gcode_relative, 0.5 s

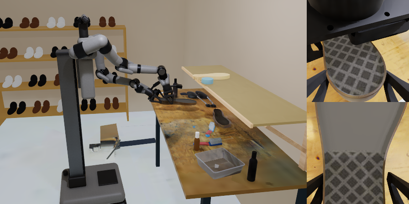R 616 -97 73, 30 -7 -95, -21 -98 1, 84. L 552 -74 78, 74 -51 -44, -57 -82 -1, 71. Base. Camera 0 -2051 812, 22 91 -34, 97 -24 0

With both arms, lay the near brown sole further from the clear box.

T1 G91 G1 X12.7 Y35.0 Z-19.1 A0.0 B0.2 C5.6 S43.5
T2 G91 G1 X10.8 Y28.7 Z-18.7 A-0.4 B-0.2 C5.7 S32.1
